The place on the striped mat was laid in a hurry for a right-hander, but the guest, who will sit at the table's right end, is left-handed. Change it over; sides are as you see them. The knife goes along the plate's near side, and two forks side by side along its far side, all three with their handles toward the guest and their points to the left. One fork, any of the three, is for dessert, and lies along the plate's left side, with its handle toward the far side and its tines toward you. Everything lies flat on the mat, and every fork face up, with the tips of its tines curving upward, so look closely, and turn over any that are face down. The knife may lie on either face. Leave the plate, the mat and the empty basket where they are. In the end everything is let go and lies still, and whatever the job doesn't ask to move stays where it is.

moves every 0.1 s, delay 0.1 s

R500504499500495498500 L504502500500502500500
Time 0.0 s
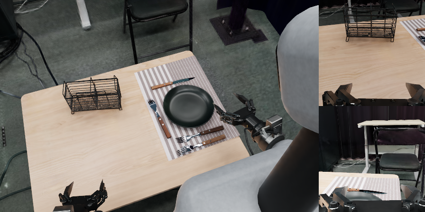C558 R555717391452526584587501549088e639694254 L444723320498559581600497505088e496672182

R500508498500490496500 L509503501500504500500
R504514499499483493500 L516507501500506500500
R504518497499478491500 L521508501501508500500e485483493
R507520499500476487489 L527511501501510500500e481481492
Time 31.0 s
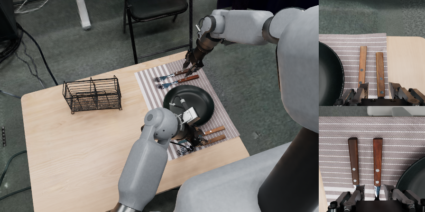C558 R524746449463593500535514407030e589628382 L542754372558579520535499406033e471713271

R502502498
R502501500
R502501500
R502501501
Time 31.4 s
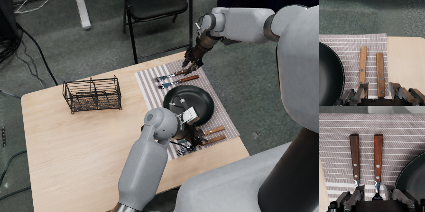C558 R524745448463593500535513407030e589627382 L542754372558579521535499406033e471713271

hold
hold
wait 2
L503506500
L507511501
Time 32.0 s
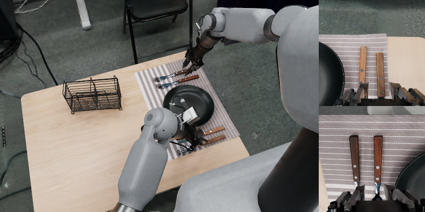C558 R524745449463593500535513407030e589627382 L542754372557579521535499406033e471713271

L512515501
L514517502
L512515502e503500504
L509511501e500499504
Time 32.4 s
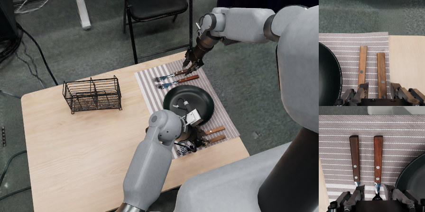C558 R524745449463593500535513407030e589627382 L546760373558579521535499406033e474714271

L503506500500501501467
L502503500500501500467
L502500500500501500478
L501500500500500500487
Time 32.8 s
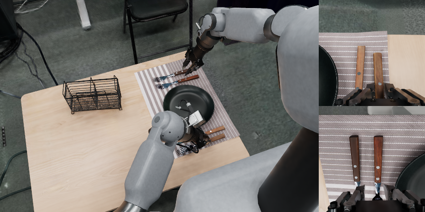C558 R524745449463593500535513407030e589627382 L548762373557579520534499406014e473714272

L501500500500500500486
L501500500500500500486
L501492500
L501484500
L501471501
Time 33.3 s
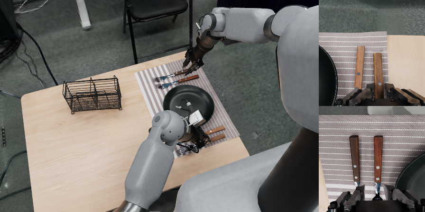C558 R524745449463593500535513407030e589627382 L548761373557579520534498406014e474714273

L500464502
L503473502
L501489502
hold
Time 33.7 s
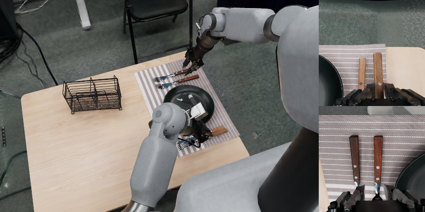C558 R524745449463593500535513407030e589627382 L548751373557579520534499406014e481716273

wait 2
L498491501499500498490
L496483502498501496490
L490479507496501491490
L485480509494501487490
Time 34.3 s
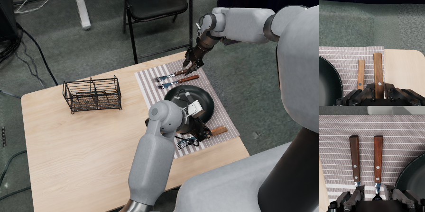C558 R524745449463593500535513407030e589627382 L547747373562577517533495406014e480715275

L479485511492499486490
L478487510491499485490e471489513
L477490510491499485490e469488513
L476492511491498486490
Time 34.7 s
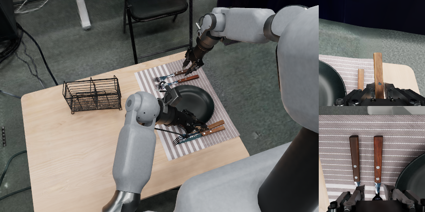C558 R524745449463593500535513407030e589627382 L542740375578562508528477407014e473712280

R499495495496503503500 L478492510490497486490
R497491490493506507500 L478491510490497485490e475487510
R497485484488510512500 L477490510489496484490e474486509
R495480477483513515500 L476492510488495484490
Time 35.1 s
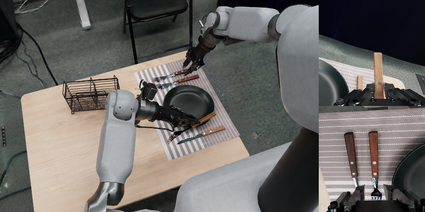C558 R524743446456590495528509404030e594627382 L535734378590543504524458412014e464708284

R495477475481516516500 L475491510487494483490
R493477472480517516500 L474488511486493481490e480487505
R492476470479518517500e544508493 L472489511485492482490
R492476469478518517500e546510491 L473491511484491482490
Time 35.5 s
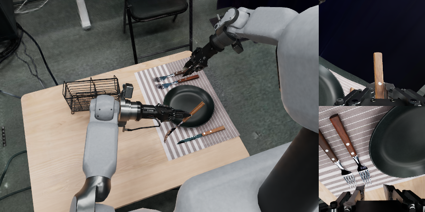C558 R523734437434574486505486401030e608628381 L527728382598519506516438423014e458704286

R493476469478518516506 L475489511485489481490
R491476469479517515506 L475490510485489482490
R492476469479517514506 L475488510486488482490e474488485
R493477468478516514500 L475492509485488484490
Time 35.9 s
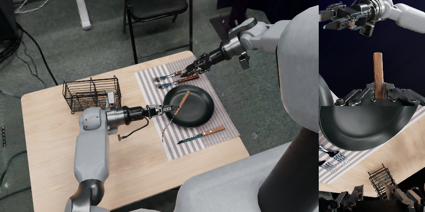C558 R521724427416553488485456411035e626631376 L518720387598492520506420440014e454702283

R492476468478516514500 L476494506484487484490
R492477468477516513500 L478491506485487483490
R492476467477515512500 L480491504486487484490
R492476467477515512500 L480490506486486484490
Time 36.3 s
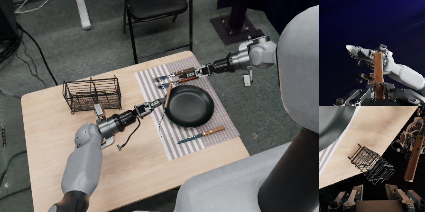C558 R520716416405532497477428435037e639634369 L507714391587475543494409458014e444698274

R490476468478514512500 L483491504488487486490
R488478469478512511500 L487492503491489489490
R480483476483509509500e509512492 L489491502495492492490e491493485
R475489482487507507500e501513498 L492492501496494494490e485487492
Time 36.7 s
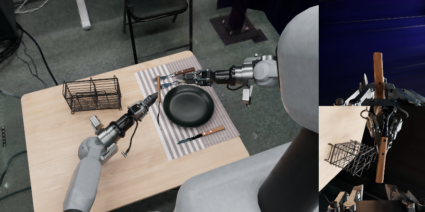C558 R516708406402518510479409465037e648636364 L500710394572468562483406470014e442698264

R475495490493503504500 L498499500497498498490
R477500494 L503499499
R487501500 Le493493504
R496502500 Le493493504
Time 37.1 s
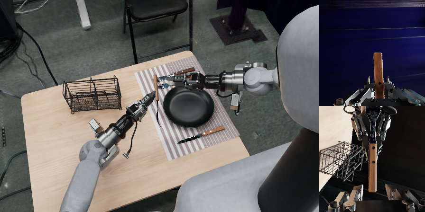C558 R507706402402514513483405474037e646640365 L499709394568467565481406473014e439695262

hold
hold
hold
hold
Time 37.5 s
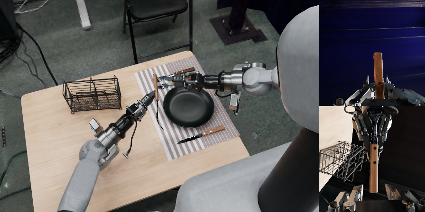C558 R507706403402514513483405474037e645640365 L499709395568467565481406472014e438694263

hold
hold
R493502501
R486503502
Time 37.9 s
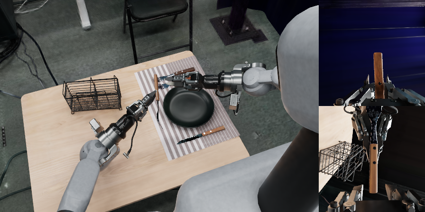C558 R506706403402514513483405474037e645640366 L499709395568467565481406473014e438694263

R481503503
R481503504
R485503504
R490502504
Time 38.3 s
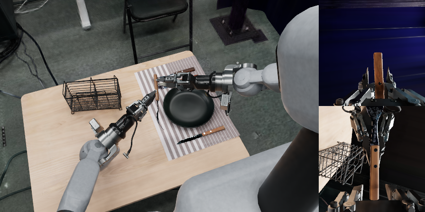C558 R499708403402514512483405474037e640642369 L499709395568467565481406473014e437694263

R495501503500501500463
R497500502500500500463
R499500501500500500474
R500500500500500500486
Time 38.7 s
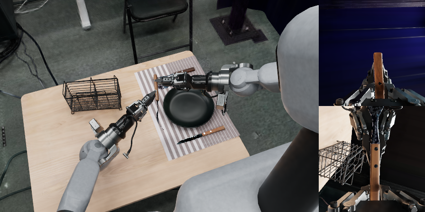C558 R497708404402514513483405474015e638643370 L499709395568467565481406473014e437694263

R500500500500500500485
R500500500500500500486
L500500500500500500527
L500500500500500500527
L500500500500500500523e494493504
L500501500500500501506e494493504
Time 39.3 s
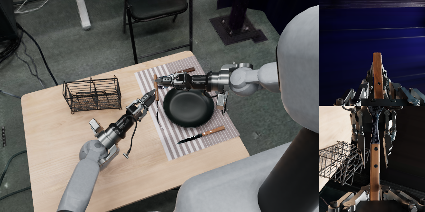C558 R497708404402514513483405474015e638643370 L499709395568467565480406472036e437694263

R511501500500500497490 L494506493
R521503499500500495490 L487507487
R516513504500499486490 L481509484
R504524506499498479490 L480509484e485484497
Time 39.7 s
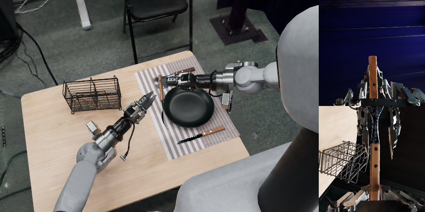C558 R502711404403522513475406475015e640640369 L496710391569467565481406472039e435691262

R493524509500497476490 L481506486499500500526e483481499
R491529509501497474490 L482503488499500501526
R490530512502497474490e466489518 L484496492500500500540
R490531514502498474490e459492518 L485492495500500500527
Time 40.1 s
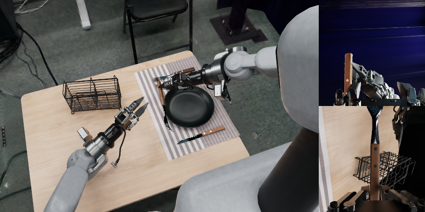C558 R501723407417555509444421474015e632633373 L490711386569467565481406472065e430686260

R489530515502498474490 L492494498500499500517e489485503
R489528515502498474490 L495496500500499500505e489485506
R492529516503498475490 L501501498
R493529515503498477490
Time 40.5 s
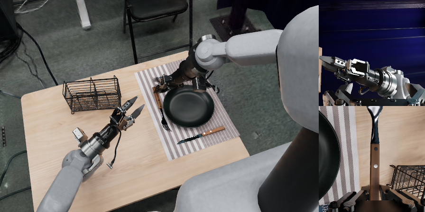C558 R497735411444582508420448470015e611630380 L487709385569467565481406473087e427682260

R493527515503498479490
R494525515503499481490 L498500500e494491507
R496527513503499484490e456517498 Le493490508
R498528511502499487490e463523496
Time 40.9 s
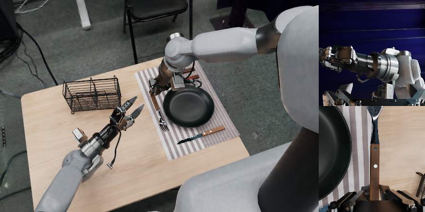C558 R493745415470595510409475466015e588631382 L487709385568467565481406473087e426680261

R498526507501500492490
R498523506501501496490
R502520504
R503517502 Le494491508
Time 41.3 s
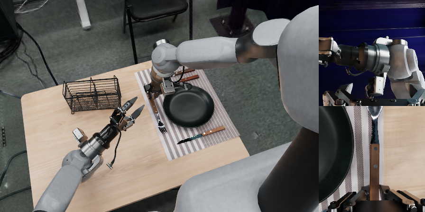C558 R492755417480597512407485465015e578639380 L487709385569468565481406473087e425679262

R501509502500500500516e502512499 Le494490509
R501503502500500500516e503510499
R501500501500500500513
R501499502
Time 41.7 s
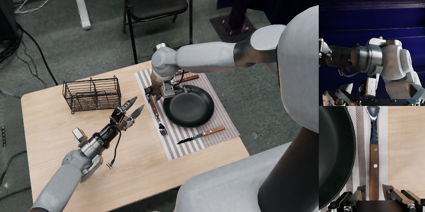C558 R492759417480597512407485465028e577643380 L487709385569467565481406473087e424677263

hold
hold
hold
hold
